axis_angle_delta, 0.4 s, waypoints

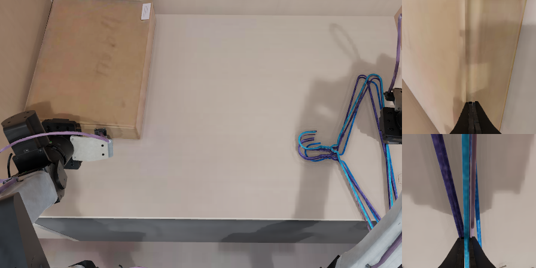R 340 -414 35, -2 0 -100, -10 -99 0, 4. L 338 289 83, 74 -3 -67, -67 3 -74, 0. Camera 18 15 836, 38 0 -93, 1 -100 0

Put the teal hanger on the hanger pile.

right position: 0.1 0.0 0.4; rotation: 0.10 -0.96 0.27 0.4; gripper: 0.0
left position: 0.0 0.0 0.0; rotation: -0.67 0.70 0.23 0.1
